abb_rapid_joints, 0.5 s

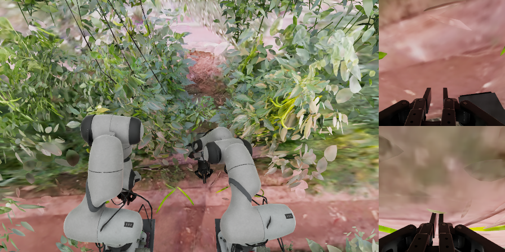R joints 8 90 6 -72 -4 119 5, 379 -151 15, -68 -9 -73, 13 -99 0, 7. L joints -4 54 8 -148 -6 178 20, 210 337 145, -40 9 -91, -22 -98 0, 23. Camera -126 -11 1509, 54 -2 -84, -1 -100 2
T_ROB_R: MoveAbsJ [8.5,90.0,5.6,-71.6,-3.8,118.5,5.3], vmax, fine, tool0;
T_ROB_R: g_MoveTo 7.4;
T_ROB_L: MoveAbsJ [-3.9,54.4,8.2,-147.6,-6.0,178.2,20.3], vmax, fine, tool0;
T_ROB_L: g_MoveTo 22.6;

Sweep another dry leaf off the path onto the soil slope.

T_ROB_R: MoveAbsJ [9.8,91.4,4.4,-67.6,-2.3,117.8,4.6], vmax, fine, tool0;
T_ROB_R: g_MoveTo 7.7;
T_ROB_L: g_MoveTo 22.3;
